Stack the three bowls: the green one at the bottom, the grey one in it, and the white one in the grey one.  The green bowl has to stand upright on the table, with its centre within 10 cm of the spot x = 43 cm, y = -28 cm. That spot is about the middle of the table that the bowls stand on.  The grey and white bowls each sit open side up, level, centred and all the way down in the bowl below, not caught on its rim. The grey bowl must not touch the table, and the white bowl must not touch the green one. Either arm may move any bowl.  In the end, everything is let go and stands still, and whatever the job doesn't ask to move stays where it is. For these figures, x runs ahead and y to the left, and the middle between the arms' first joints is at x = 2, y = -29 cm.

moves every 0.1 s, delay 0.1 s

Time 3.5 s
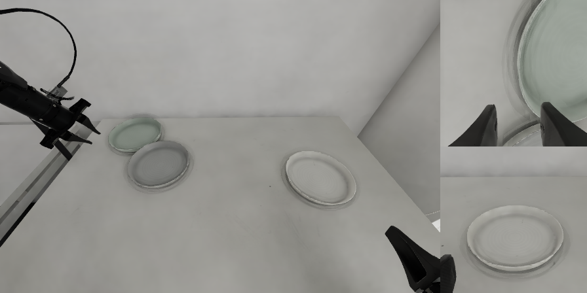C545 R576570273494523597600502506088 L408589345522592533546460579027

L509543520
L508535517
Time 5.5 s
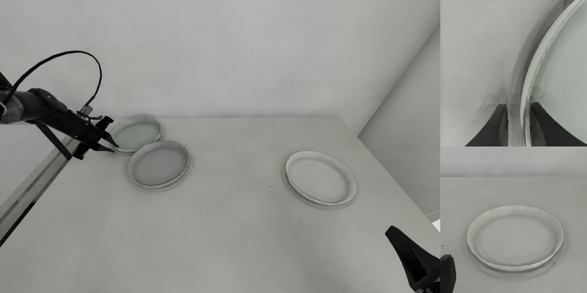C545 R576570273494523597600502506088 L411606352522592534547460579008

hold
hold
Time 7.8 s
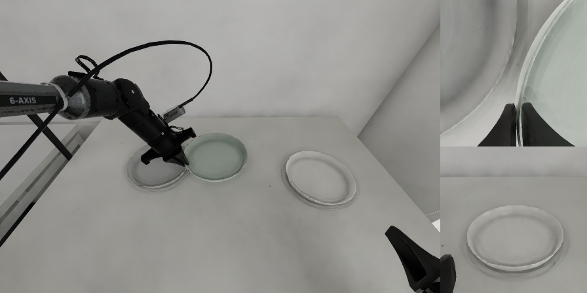C545 R576570273494523597600502506088 L478596326539592511587460529003

L520527492500504499499
L510525496
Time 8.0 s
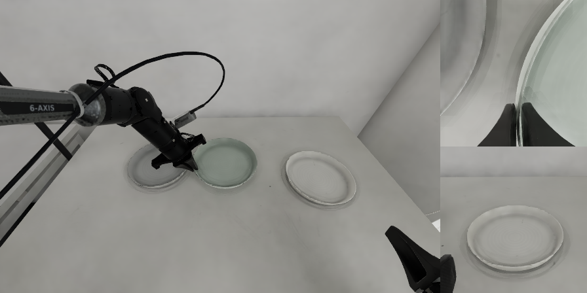C545 R576570273494523597600502506088 L483600324539591510588459525003

L505518498
L503513499
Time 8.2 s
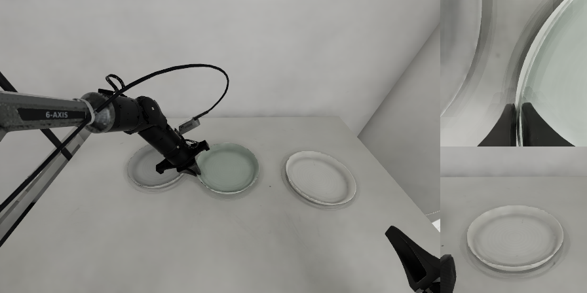C545 R576570273494523597600502506088 L484603323539591510588459524003

L503508499
L503504498
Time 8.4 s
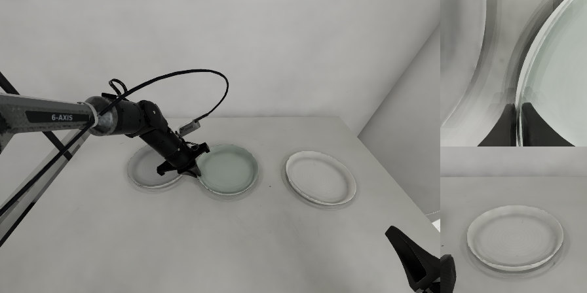C545 R576570273494523597600502506088 L484605324540591510588459524003

L502503497
L502502497
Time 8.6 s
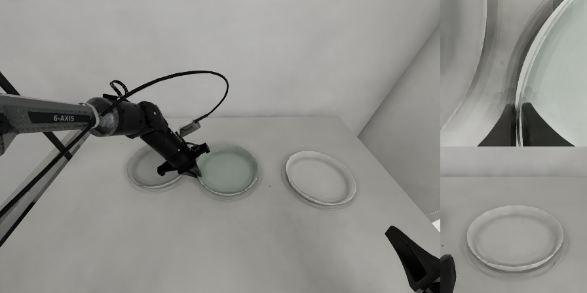C545 R576570273494523597600502506088 L484605324540591510588459524003

L503502497
L503502497
L502502498
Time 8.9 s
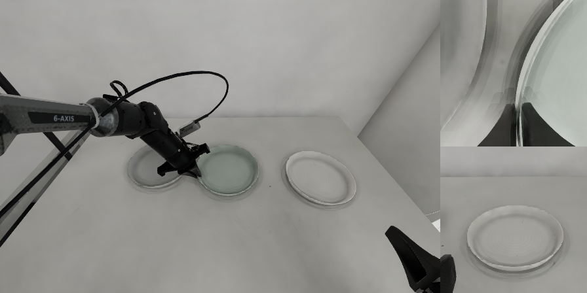C545 R576570273494523597600502506088 L484606323540591510588459524003

L501501498
hold
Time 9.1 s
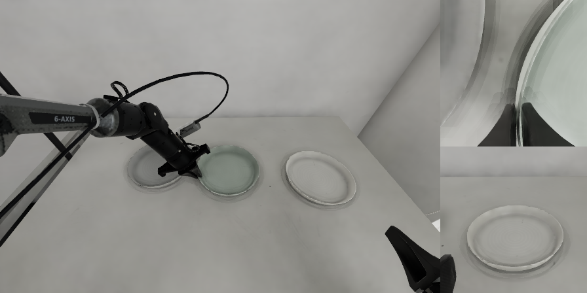C545 R576570273494523597600502506088 L484606323540591510588459524003

hold
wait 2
R502500501496502501460 L500500500500500500524
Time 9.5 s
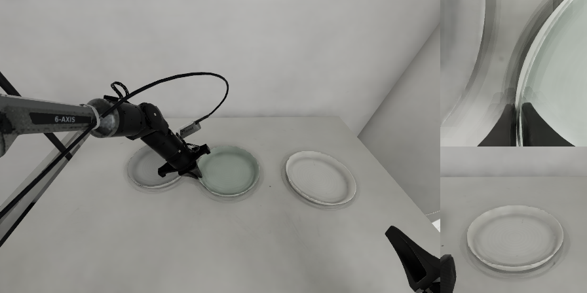C545 R576570273494523597600502506088 L485606323540591509588459524003

R504499502492503503460 L500500500500500500524
R507498505482508507460 L499497500500500500516
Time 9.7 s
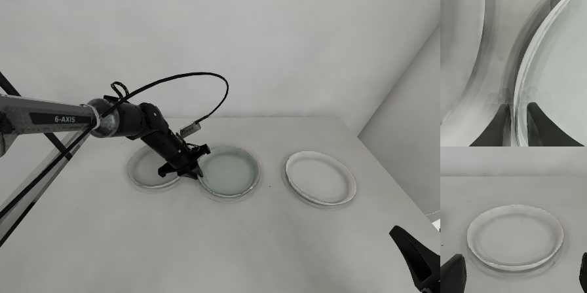C545 R576571273494525597600502505064 L485606323541591509588458524017

R510497509473511511472 L497493500
R512498515467515515484 L494485499
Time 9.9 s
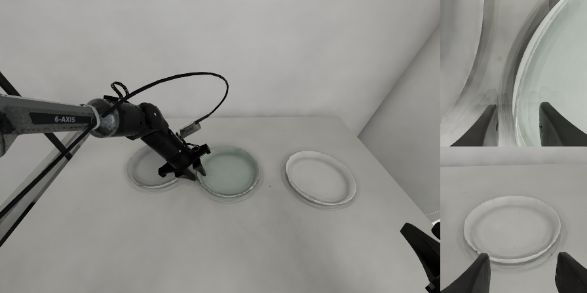C545 R578570274497534594600505501036 L485606323541591509587458525025

R512500519465516518495 L490477498
R513505524465516520500 L478468496500498501500
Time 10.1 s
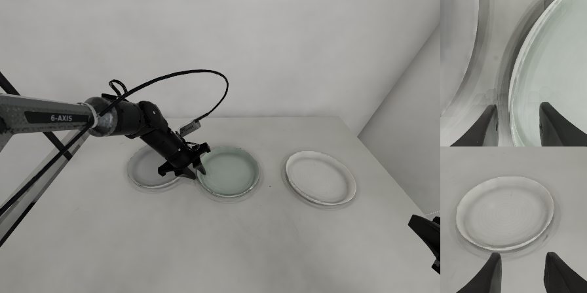C545 R579569276501550586599512492027 L485604323541591510587458524025

R513509527466516522500 L467462495500495501500
R513514531467515524500 L448464493499490502500
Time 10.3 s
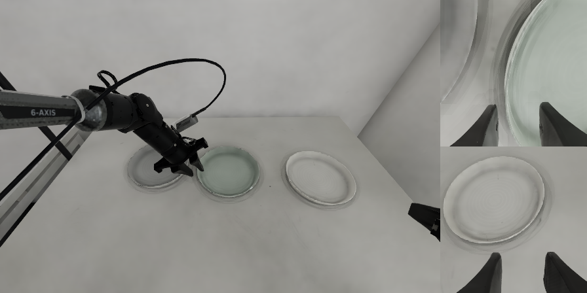C545 R582569280503566575596520479027 L483598323542590511587457524025

R513517532467515526500 L433470490498486502500
R515523533468515527500 L424480487497482502500
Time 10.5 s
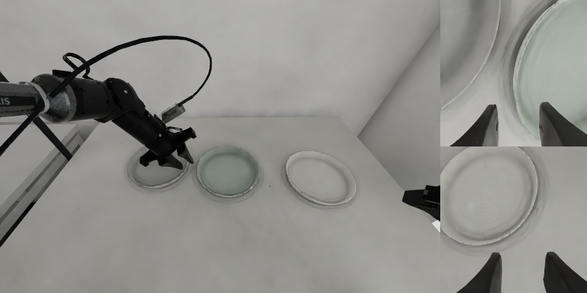C545 R585571286500578562591526467027 L475591322541590515585456529025

R515527532470515529500 L421486487497481502500
R513529526473513529500 L421492487496481502500
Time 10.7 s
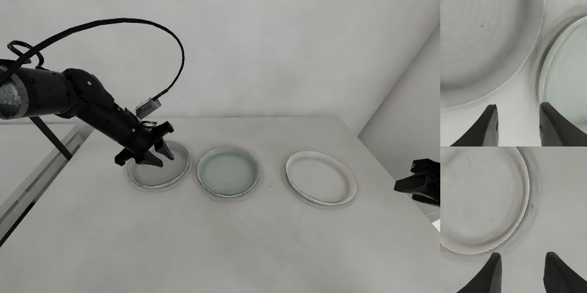C545 R589575293494587548583531454027 L463586321539590519582456537025

R510526521477512527500 L421496487496481502500
R504518511483508522500 L429502487496485502500
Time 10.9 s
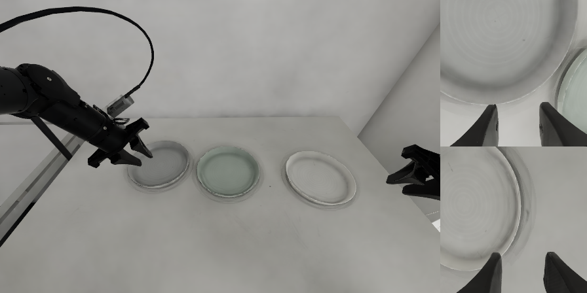C545 R593580300486592537575534443027 L450584320537590523577457547025

R498511503488506517500 L438507487496489501500
R492502496493503512500 L457511489496494501500
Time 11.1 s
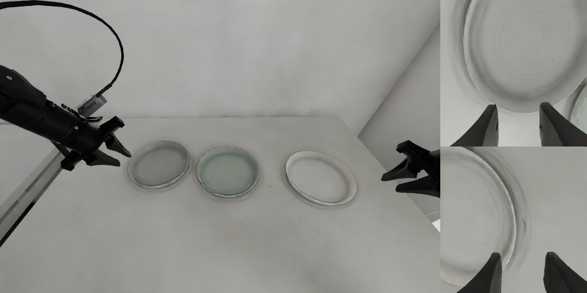C545 R596585303480593531569536437027 L438583319534590527572457555025

R488496492495501510500 L472514490496497501500
R487493490496499508500 L487512492497499500500
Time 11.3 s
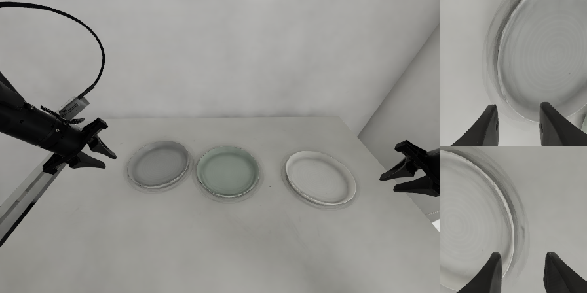C545 R597586304478593530566537435027 L431583318532591528570458558025

R487493489496499507500 L494510494497500500500
R487493489496499507500 L497509495497500499500
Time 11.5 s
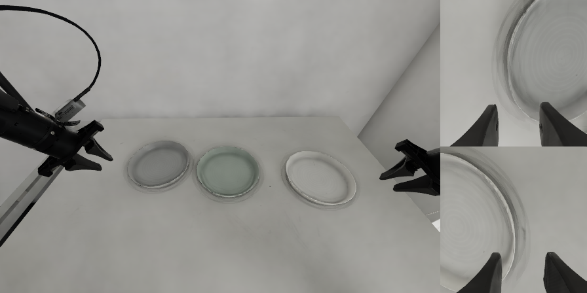C545 R597586305478593530566537434027 L430584317532591528570458558025

R486493489496499507500 L498507496497500499500
R488494490497499506500 L498507496497500499500
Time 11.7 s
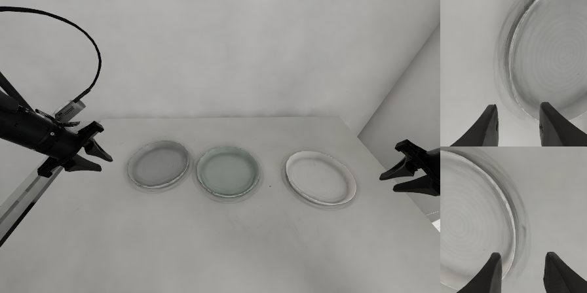C545 R596586304476593529565537434027 L430584317532591527570458557025

R491495492498499505500 L499507496497500499500
R494496494499499503500 L499507496497500499500
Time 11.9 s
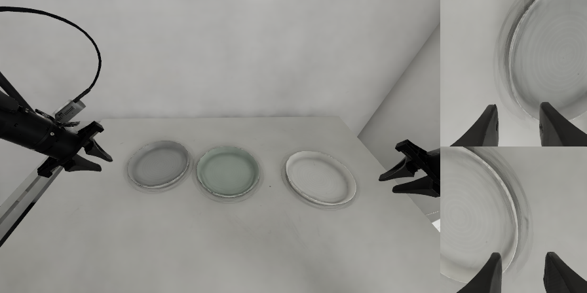C545 R595585303474592528564538433027 L430584317532591527570458557025

R496498496 L499507497
R497499497 L500505498
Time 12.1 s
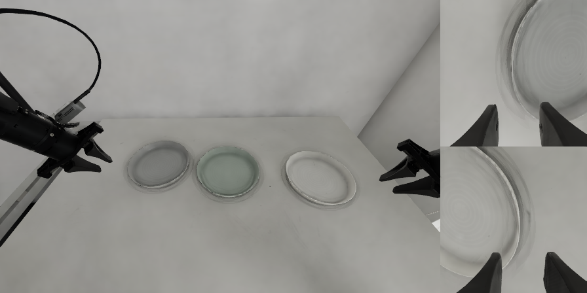C545 R594585303472592527564539433027 L429585316532591527570458558025

R498500498 L500503499
hold
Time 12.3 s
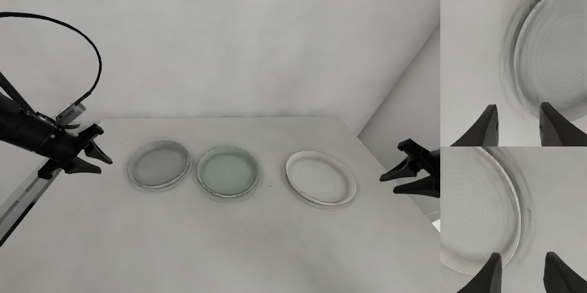C545 R594584302472592527564539433027 L429586316532591526570459558025

hold
hold
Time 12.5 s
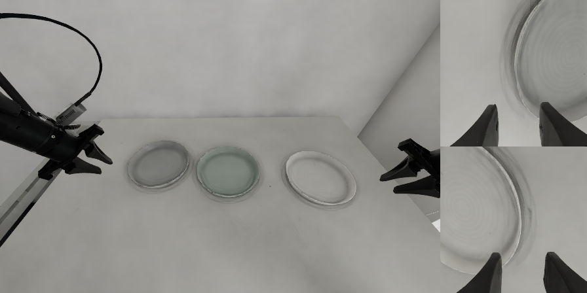C545 R594584302472592527564539433027 L429586316532591526570459558025

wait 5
L502505502
L503511503
L507524507
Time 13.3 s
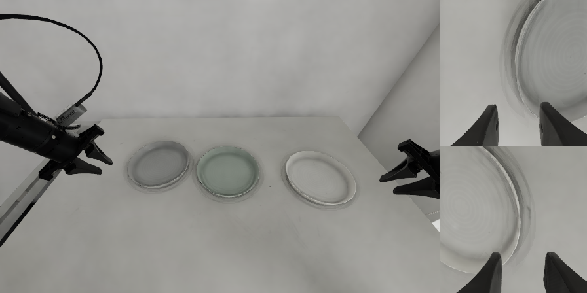C545 R594584302472592527564539433027 L429587316533591525570459559025

L511535511
L513539514
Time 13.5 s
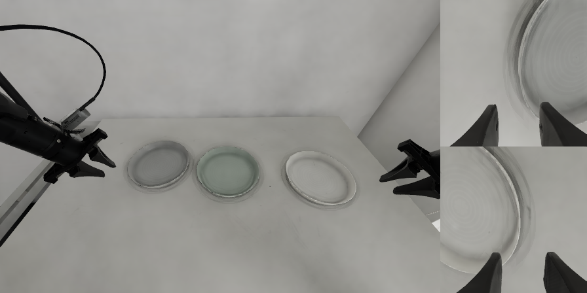C545 R594584302472592527564539433027 L430591316533591524570459559025

L513537514
L511530512
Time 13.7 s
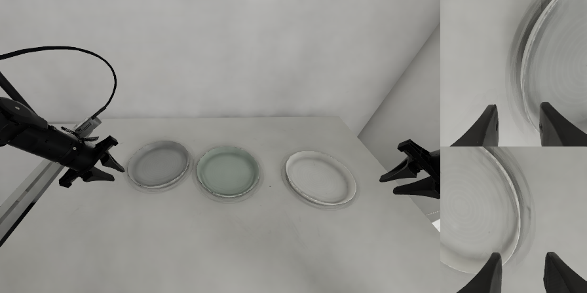C545 R594584302472592527564539433027 L433598318533591524569459559025

L509524510
L507516507
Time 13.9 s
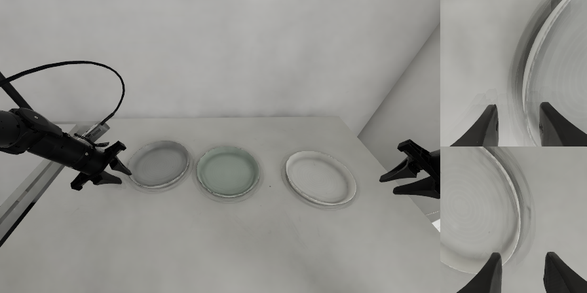C545 R594584302472592527564539433027 L434603320533591524569459559025

L505511505
L503505503
